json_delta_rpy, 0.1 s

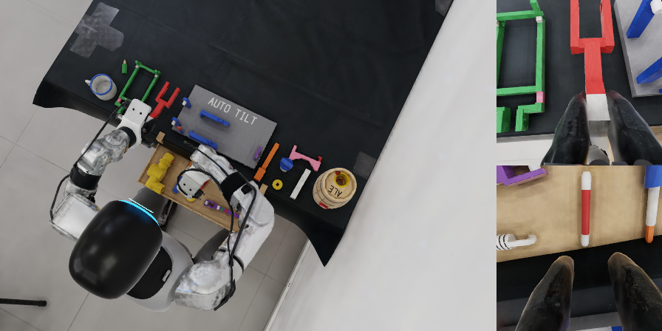R 238 14 4, 0 1 -100, 15 99 1, 28. L 277 207 56, 70 -1 -71, -1 -100 0, 14. Camera 101 -177 1220, 16 9 -98, 49 -87 0

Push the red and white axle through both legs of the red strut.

{"right": {"position": {"x": 0.6, "y": -0.9, "z": -4.3}, "grip": 0.36}, "left": {"grip": 0.00}}
